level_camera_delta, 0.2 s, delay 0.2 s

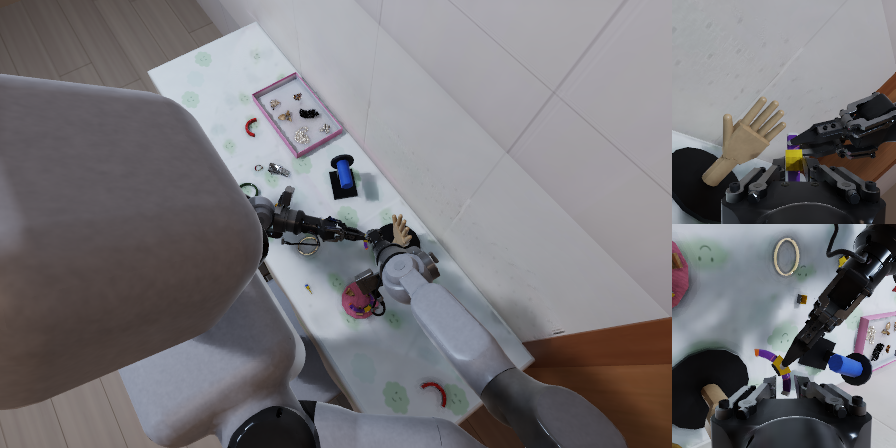R 95 933 349, -14 78 61, -51 -58 63, 19. L 76 943 347, 98 7 -20, -10 -70 -71, 18. Camera 1105, 0 93 38, 100 0 0

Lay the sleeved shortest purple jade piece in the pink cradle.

R501499501500500500497 L500500500500500500482
